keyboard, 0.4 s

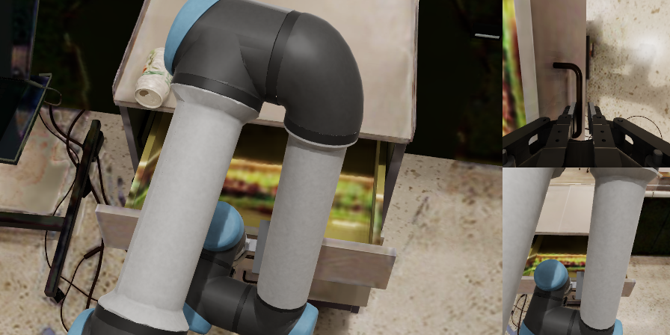R -35 1144 647, 6 94 34, -16 35 -92, 14. Camera 1764, 0 80 60, 100 0 0

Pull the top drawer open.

> d1 r1 w1 x1
